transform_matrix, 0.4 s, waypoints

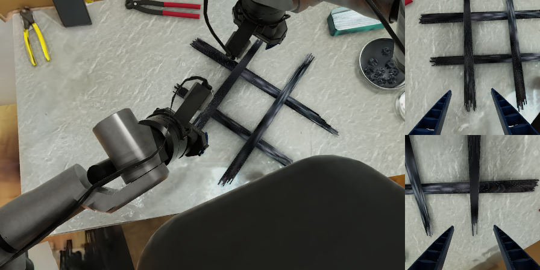R 472 -284 102, 2 -5 -100, 85 52 -1, 65. L 333 -59 103, 25 -43 -87, -86 -52 1, 65. Camera 144 -4 877, 20 -9 -97, -40 -92 0
right matrix: -0.524 0.851 0.022 0.472 0.850 0.524 -0.051 -0.284 -0.055 -0.009 -0.998 0.102; gripper: 0.065
left matrix: 0.453 -0.855 0.252 0.333 -0.740 -0.519 -0.429 -0.059 0.497 0.007 -0.868 0.103; gripper: 0.065

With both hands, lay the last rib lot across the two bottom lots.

right matrix: -0.526 0.850 0.031 0.475 0.849 0.527 -0.048 -0.283 -0.057 0.001 -0.998 0.113
left matrix: 0.448 -0.855 0.261 0.337 -0.739 -0.518 -0.430 -0.059 0.503 0.000 -0.864 0.115; gripper: 0.066
